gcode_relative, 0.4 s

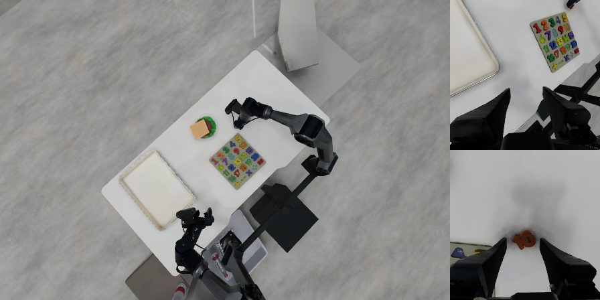R 427 -175 24, 0 0 -100, 13 -99 0, 59. L 215 278 124, 18 -43 -88, -39 -85 34, 60. Camera 290 79 943, 9 -8 -99, -66 -75 0

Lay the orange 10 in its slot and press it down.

T1 G91 G1 X-0.2 Y-0.4 Z-1.5 A0.0 B0.0 C0.0 S54.9
T2 G91 G1 X0.0 Y0.0 Z0.0 A-0.1 B0.1 C0.0 S60.3
